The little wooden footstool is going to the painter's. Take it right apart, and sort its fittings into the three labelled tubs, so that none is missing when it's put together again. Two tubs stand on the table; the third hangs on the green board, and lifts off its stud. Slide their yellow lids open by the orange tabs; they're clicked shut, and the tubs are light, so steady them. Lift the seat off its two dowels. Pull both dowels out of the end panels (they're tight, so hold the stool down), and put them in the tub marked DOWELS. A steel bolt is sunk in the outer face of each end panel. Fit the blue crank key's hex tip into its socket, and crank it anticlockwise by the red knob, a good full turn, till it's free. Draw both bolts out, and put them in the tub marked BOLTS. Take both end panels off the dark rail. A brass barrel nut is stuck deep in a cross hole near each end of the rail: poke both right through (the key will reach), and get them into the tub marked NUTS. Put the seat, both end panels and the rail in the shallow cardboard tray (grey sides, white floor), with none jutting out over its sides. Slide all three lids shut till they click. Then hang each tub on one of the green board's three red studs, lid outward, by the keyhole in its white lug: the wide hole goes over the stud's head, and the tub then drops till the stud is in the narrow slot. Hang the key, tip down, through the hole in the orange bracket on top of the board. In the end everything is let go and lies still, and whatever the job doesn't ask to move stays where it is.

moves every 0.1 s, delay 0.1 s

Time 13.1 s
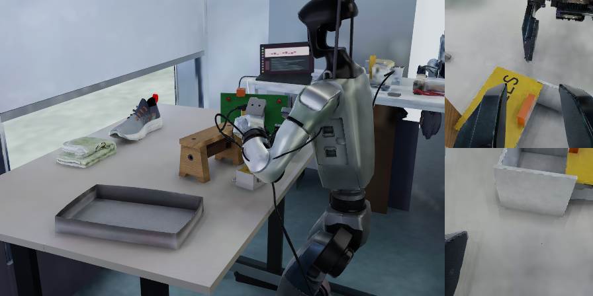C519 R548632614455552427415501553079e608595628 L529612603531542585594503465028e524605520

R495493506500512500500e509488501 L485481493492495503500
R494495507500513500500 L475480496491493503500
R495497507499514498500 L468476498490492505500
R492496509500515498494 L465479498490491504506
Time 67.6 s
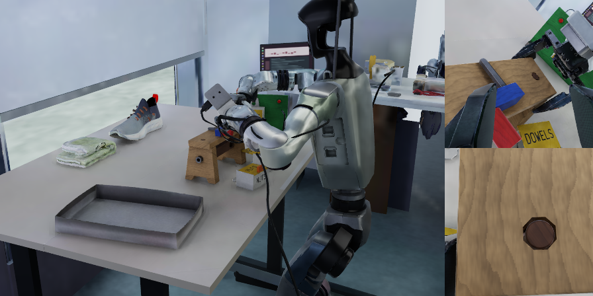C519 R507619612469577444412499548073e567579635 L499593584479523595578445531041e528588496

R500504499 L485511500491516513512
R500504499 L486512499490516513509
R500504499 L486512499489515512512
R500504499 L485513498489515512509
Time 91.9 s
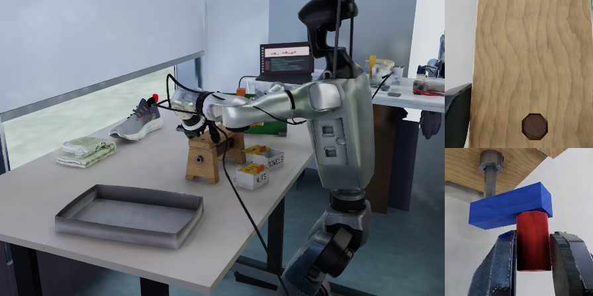C519 R514617633430552452430438535019e587589637 L489613583529578555588501452068e508575522

R522503487e527500497
R520508489e523503495
R513511495501501503490
R510515496502500503490
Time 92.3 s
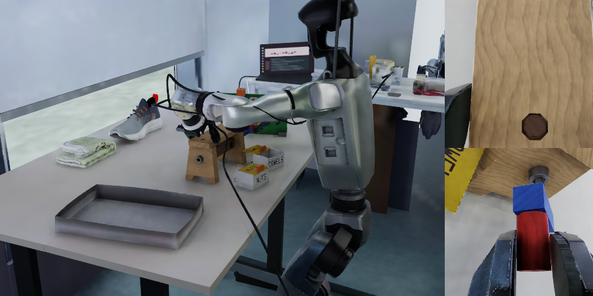C519 R523621628430552451429441537019e596589636 L489613583529578555588501452068e508575522

R504520498
R502525501
R496527506
R491526510
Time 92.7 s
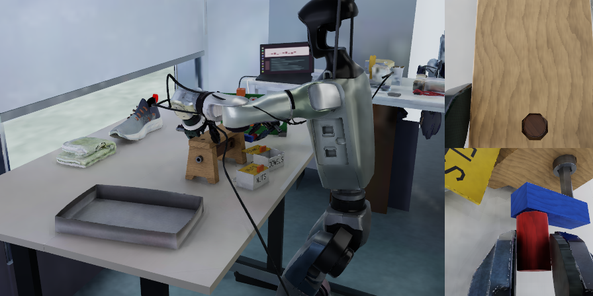C519 R523627627429550451431438537019e595593634 L489613583529578555587501451068e508575522

R486522514
R483517517
R481509519
R480503519
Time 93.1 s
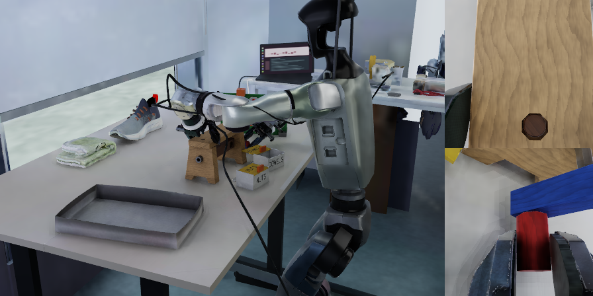C519 R518633629429550450430438536019e586597632 L489613583529578555588501452068e508575522

R483495518
R485490517
R491485514
R493480512500502498490
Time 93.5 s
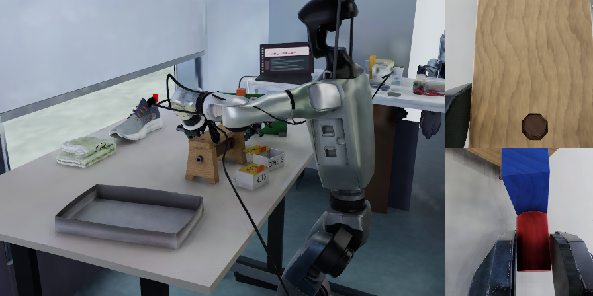C519 R510631633430551450430437534019e570594630 L489613583529578555588501452068e508575522

R498475508
R500469504
R505467495
R507468488
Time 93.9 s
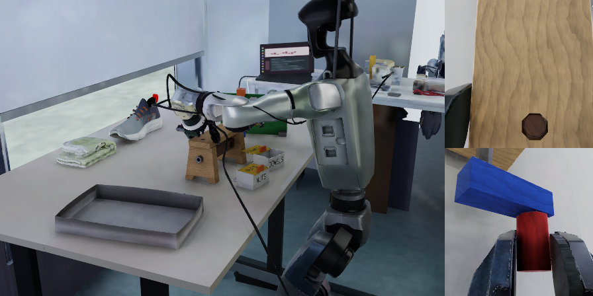C519 R510624637430553452429439536019e576592633 L489613583529578555588501452068e508575522

R511478488
R511485489
R509490492
R507492494
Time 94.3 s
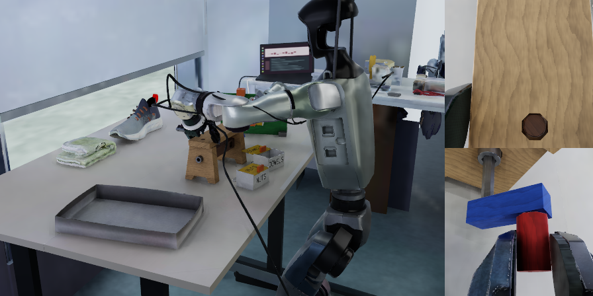C519 R513617634430552452430438536019e585591636 L489613583529578555588501452068e508575522

R506495494
R506497494
R506498495
R504498496
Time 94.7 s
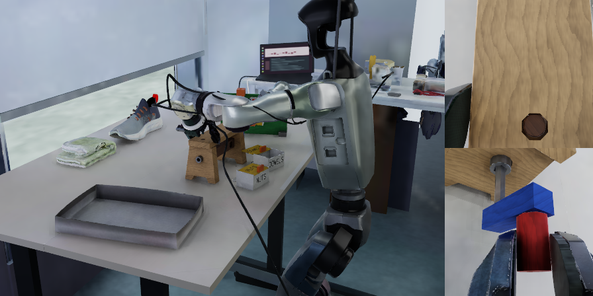C519 R516617633429552452430438536019e590590636 L489613583529578555588501452068e508575522

R500499498
R497500500
R498500500
hold
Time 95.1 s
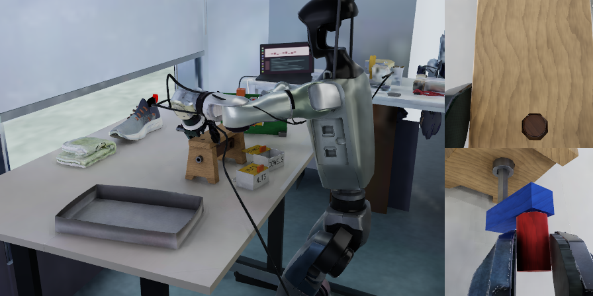C519 R516617632429552451430438536019e590590636 L489613583529578555588501452068e508575522

hold
R500499502
R500500502
R500500502
R500500502
hold
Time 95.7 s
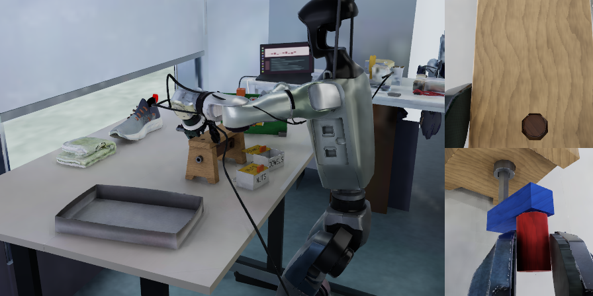C519 R516617632430551451430438535019e590590636 L489613583529578555588501452068e508575522

hold
R500501502
R501502502
R503502505
R504502506
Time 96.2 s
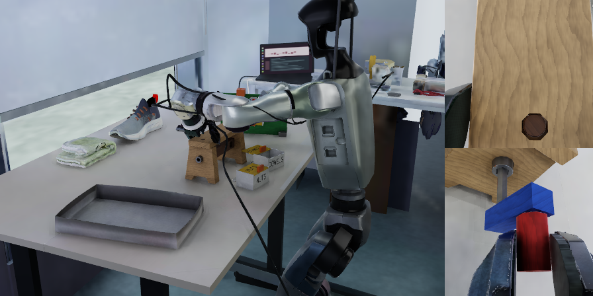C519 R516617632429551451430438536019e589590636 L489613583529578555588501452068e508575522

R505502508
R504502508
R504501507
R503498506
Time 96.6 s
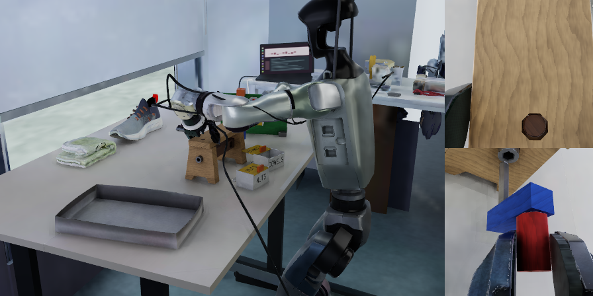C519 R518618635430553452429439535019e589590636 L489613583529578555588501452068e508575522

R501496505
R500496503
R498496500
R498496499
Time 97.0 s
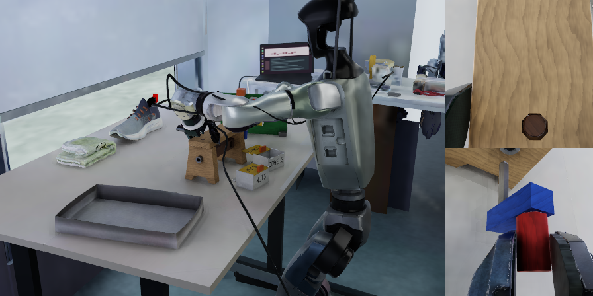C519 R519618637431553452429439535019e589590636 L489613583529578555588501452068e508575522

R498497499
R498497499
R499497499
R499497500
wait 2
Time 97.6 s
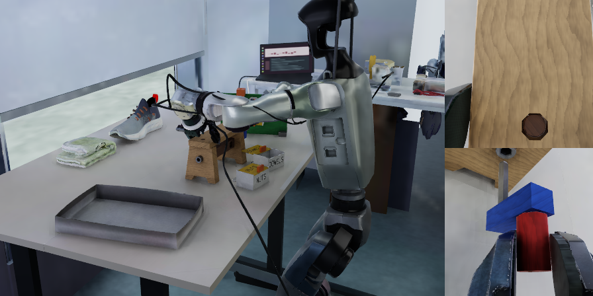C519 R519618637430552451430438536019e589590636 L489613583529578555588501452068e508575522

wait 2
R502497505
R505494509
R506493513500508499490 L500496500
R507492514500516498490 L500492500
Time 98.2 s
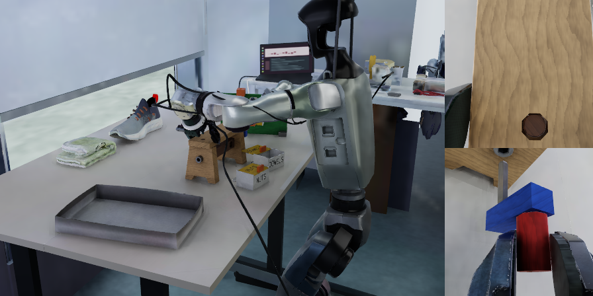C519 R520616638429552452430438537019e590589636 L489613583529578555588501452068e508575523

R497498507499521498490 L500486500
R486502499499522499490 L499480500
R477511496499522498490 L499474500
R475518497501523496490 L499470502503501502490
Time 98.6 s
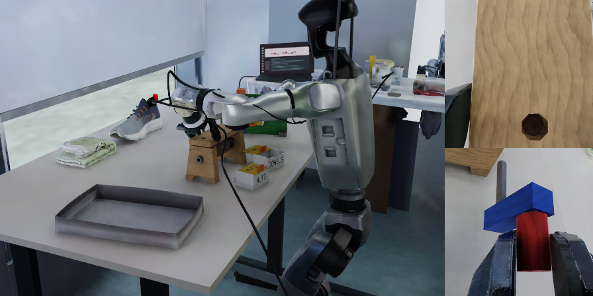C519 R519615640421552466439440552019e596586637 L490613583530579553588498453068e508574523

R473527497501522496490 L497467503500495503490
R474531498502522495490 L494466503495489503490
R484525501502515496490 L494474502496489503490
R494521504503508496490 L493480499495487502490
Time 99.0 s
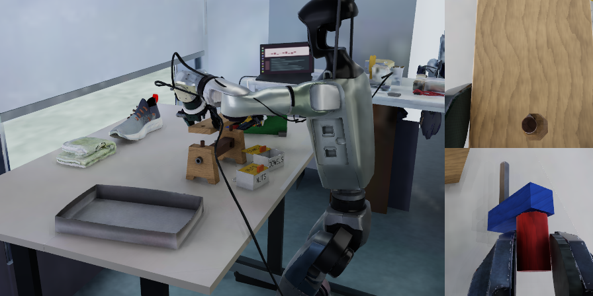C519 R509622638417554487453444568019e592591635 L489604583526582551590498457068e508568523

R499518506503502498490 L491480497494485503490
R495513512503501499490 L487478495494480505490
R490507518 L485482492494479505490
R488507520 L484488488495478505490
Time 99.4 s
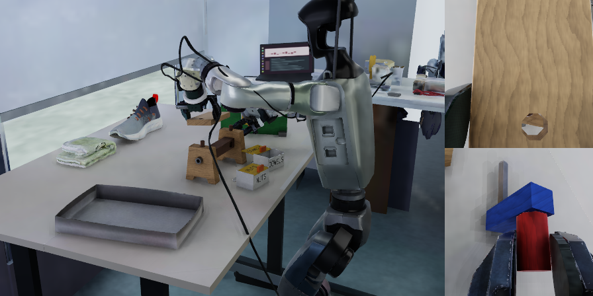C519 R506628640418556493456445571019e588594634 L486599581515587546597495478068e508563524

R490511520 L482490486497478506490
R493514517 L482494484498478506490
R494516514 L482494484500479506490
R497516509502499498490 L482498480501479507490
